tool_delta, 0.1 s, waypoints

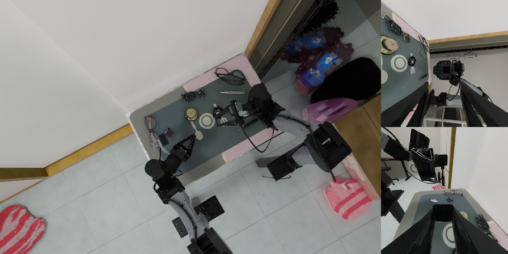R 108 1135 175, -93 15 -34, -35 -2 94, 33. L 3 1097 102, 60 11 79, 14 -99 3, 58. Camera 1288, 0 99 13, 100 0 0

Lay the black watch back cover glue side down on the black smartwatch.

R478509486486469474496 L519501463527526524501
